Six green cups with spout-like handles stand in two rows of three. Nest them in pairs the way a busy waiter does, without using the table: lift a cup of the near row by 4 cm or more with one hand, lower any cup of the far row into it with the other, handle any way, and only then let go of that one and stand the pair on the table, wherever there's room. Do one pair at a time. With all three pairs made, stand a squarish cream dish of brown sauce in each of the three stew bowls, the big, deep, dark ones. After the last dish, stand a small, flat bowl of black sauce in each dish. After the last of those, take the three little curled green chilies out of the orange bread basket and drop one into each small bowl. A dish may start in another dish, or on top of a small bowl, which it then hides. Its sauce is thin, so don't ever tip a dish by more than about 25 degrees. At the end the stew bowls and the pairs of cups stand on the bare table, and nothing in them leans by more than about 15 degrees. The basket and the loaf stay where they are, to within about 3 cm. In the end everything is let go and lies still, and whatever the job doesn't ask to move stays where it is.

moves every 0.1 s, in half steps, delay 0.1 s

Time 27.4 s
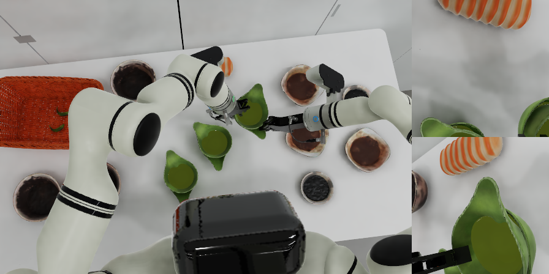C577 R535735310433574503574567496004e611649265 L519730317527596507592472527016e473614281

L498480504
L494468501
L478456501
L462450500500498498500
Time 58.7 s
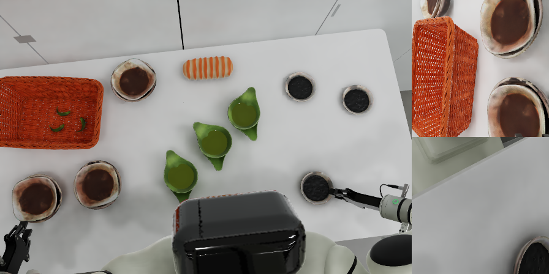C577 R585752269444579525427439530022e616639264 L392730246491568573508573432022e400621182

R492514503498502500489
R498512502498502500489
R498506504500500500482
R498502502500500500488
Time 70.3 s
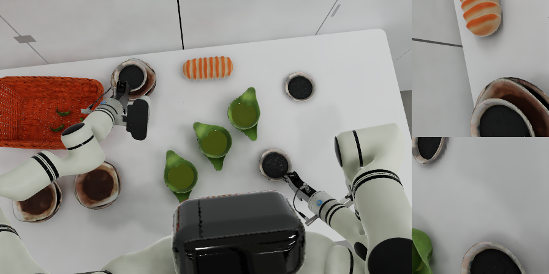C577 R553753281463579550547562437004e569661283 L447743338509579561489562422004e407654254

R500510498500500500514 L504512496500500500514
R500502498500500500508 L504504496500500500507
R505490493500500500505e516496502 L500490486
R510482485e522496501 L497482473
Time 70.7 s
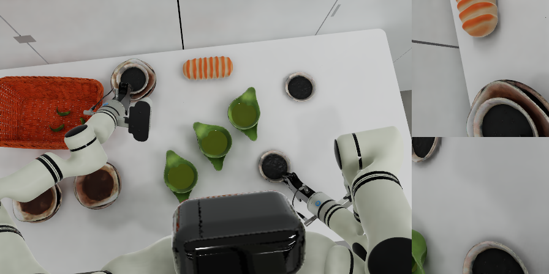C577 R553754280463579550547562437012e570662282 L448744338509578562488562423012e407655253

R519470488 L489458469498498502505
R521464492500504498500 L486438466498498502506
R517468530500512498504 L488442483500500500510
R511474564500518500500 L487458492500500502507
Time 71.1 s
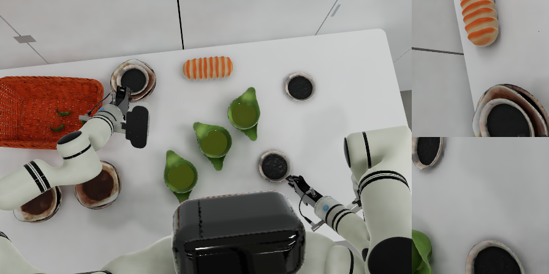C577 R556748279465579550545561435012e573659284 L448734332510579561489562422017e403651251

R510472606504522498510 L505478493497506508500
R510472622502526498508 L526494487497514512500
R511476632502530498505e448410548 L560502471492530521500
R513482634502532498500e442416536 L589502458487544529500
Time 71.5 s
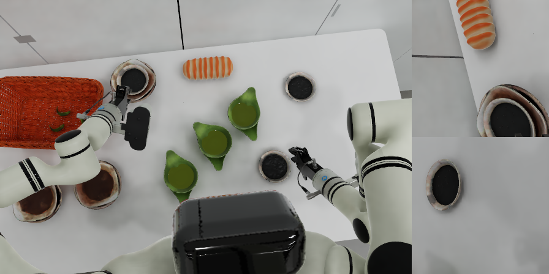C577 R559744298475579555531561427022e569646292 L450731329508581559479559422022e403646254

R511490634504536498500 L616498453484552532500
R519492633504544496500 L623498448484556536500e592490589
R526494610502550498500 L633498443480560532500e607488583
R528492594502552498500 L634500439475560527500
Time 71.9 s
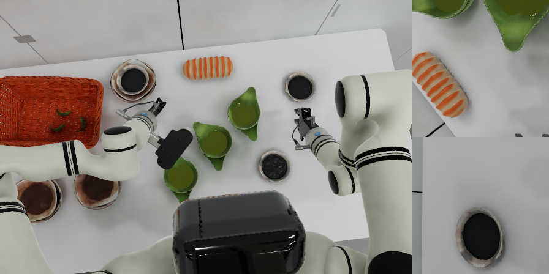C577 R562743324494579561508561421022e560631297 L472731319507589546438540432022e417643270

R521496561500538498500e456472499 L632500439476560515500
R508496537500522500500e464484498 L634498439477558503500
R501502512498508500500 L630506438479556488500
R497498506 L632508439481556476500e528520499
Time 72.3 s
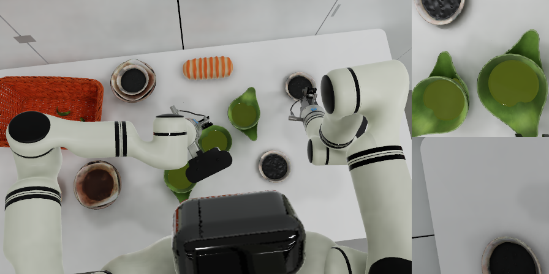C577 R567742335509579561489561422022e553626298 L499731307515595526411524461022e435640280

L622524439483554470500e519540488
L622538437486552466500
L608544440489548471500
L599544445491542473500
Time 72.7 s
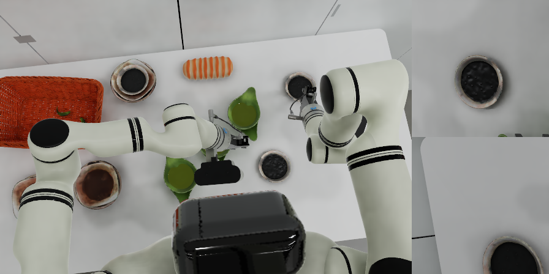C577 R567742336509579560489561422022e553626298 L524736297541591506409541497022e441646279

L571534458492528479500
L548520467492514485500
L522510482495506493500
L507504491
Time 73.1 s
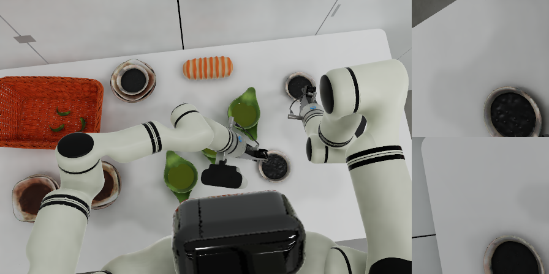C577 R566742336509579561489561422022e553625298 L536742290552585494416553513022e447654275

L502500496
hold
hold
hold
hold
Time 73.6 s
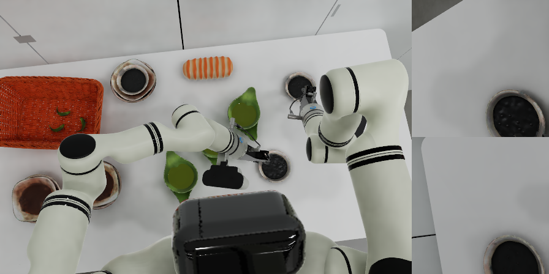C577 R566742336509579561489561422022e553625298 L537742289553585493416553512022e448655274

hold
L500516498
L500530498
L503548494
L505562493
L509546491
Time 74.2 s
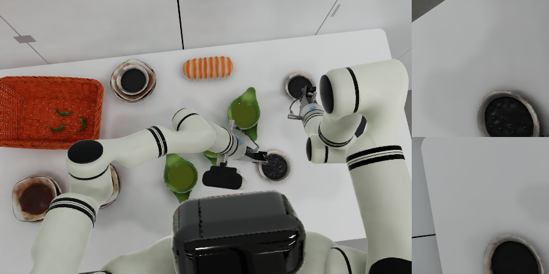C577 R566742336509579561489561422022e553625298 L537750290552585493416553513022e451658272

L513524491
L511512495500502498489
L502510498500502500489e512494503
L500506500500500500482e505490509
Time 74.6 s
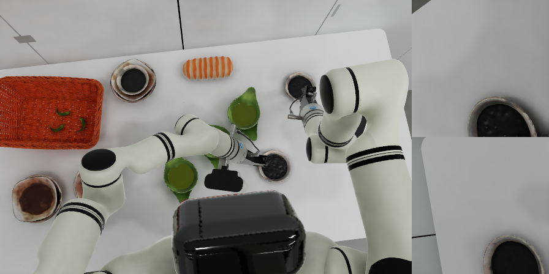C577 R566742336509579561489561422022e553625298 L538755288553585492416553513015e455660269

L500500504500500500488
L497500506502500500495
L500500504500500500495
L498486502500500500495
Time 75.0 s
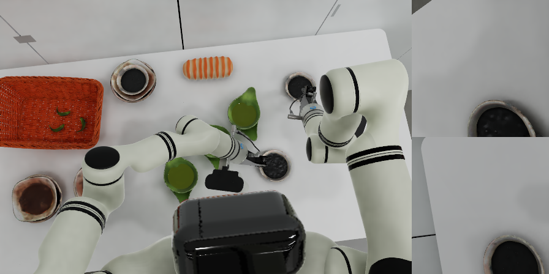C577 R566742336509579561489561422022e553625298 L538756288553585492416553513006e456659271

L500470500
L483444504502508500495
L467426506504514500495
L425436504504530502495
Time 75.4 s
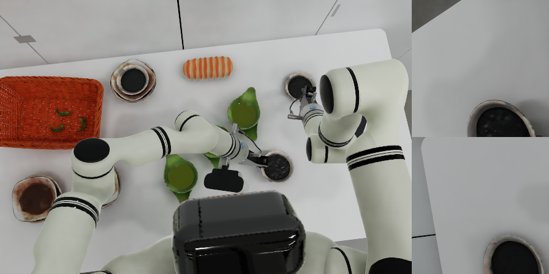C577 R566742336509579561489561422022e553625298 L538747287553584489417554515006e451655274

L394452498504546502495
L372462493500550502495
L369464487498554500495
L363474486498556502495
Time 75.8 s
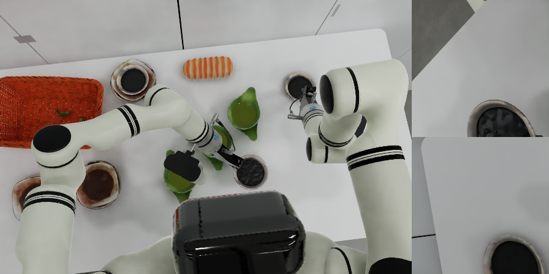C577 R566742336509579561489561422022e553625298 L517737284546585473428553545006e439648277

L365478487498556502495
L365482485498558502495
L365486485500558502495
L365492483500560502495
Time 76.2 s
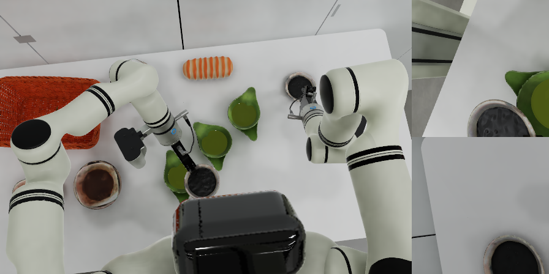C577 R566742336509579561489561422022e553625298 L488733280530585456455553572006e434644278

L363498484500560502495e490496499
L363498484500558502495e482500496
L363500480498558502495
L361500482500560502495
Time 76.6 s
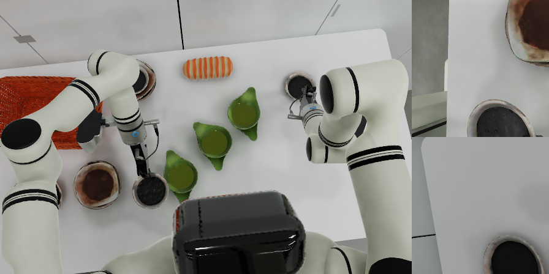C577 R566742336509579561489561422022e553625298 L460733277507585448492553585006e430642278

L363500482500560502495
L361504484500560502495
L361506484500560502495
L361508484502558502495
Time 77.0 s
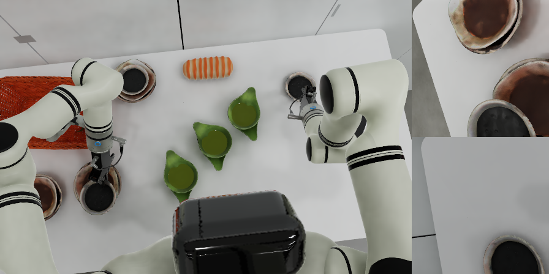C577 R566742336509579561489561422022e553625298 L432733273482585450531553579006e421639275

L359510482502558502495
L369512483500554502495e435494452
L381512486500548502495e441494451
L419508489500532502495
